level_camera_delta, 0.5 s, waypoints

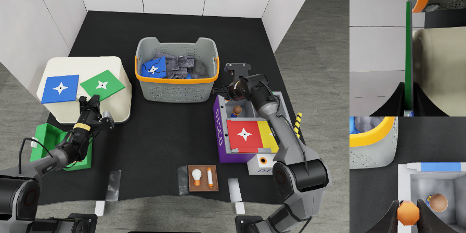R 229 634 469, -1 86 51, 100 0 1, 17. L -276 628 434, 10 9 99, -1 100 -9, 7. Camera 857, 2 87 50, 100 -2 0

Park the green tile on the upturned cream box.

R500500500500500500483 L498490504504499499493
